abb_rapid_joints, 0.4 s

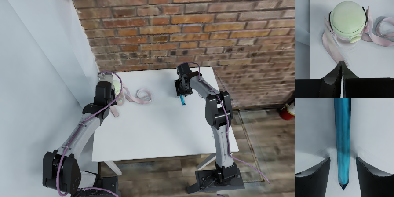R joints 13 137 111 -44 3 7, 498 -198 18, 35 3 -94, 9 -100 0, 44. L joints -18 83 64 -17 -13 -9, 404 217 197, 82 -2 -58, -3 -100 -1, 0. Camera -98 46 1001, 51 -2 -86, -6 -100 -1
T_ROB_R: MoveAbsJ [13.0,137.0,111.4,-44.3,3.2,7.3], vmax, fine, tool0;
T_ROB_R: g_MoveTo 43.8;
T_ROB_L: MoveAbsJ [-17.9,83.5,63.9,-16.7,-13.3,-9.0], vmax, fine, tool0;
T_ROB_L: g_MoveTo 0.0;

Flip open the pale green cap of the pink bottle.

T_ROB_R: MoveAbsJ [14.4,132.7,112.7,-44.7,-1.5,6.3], vmax, fine, tool0;
T_ROB_R: g_MoveTo 52.0;
T_ROB_L: MoveAbsJ [-19.1,85.8,64.3,-16.0,-16.5,-10.9], vmax, fine, tool0;
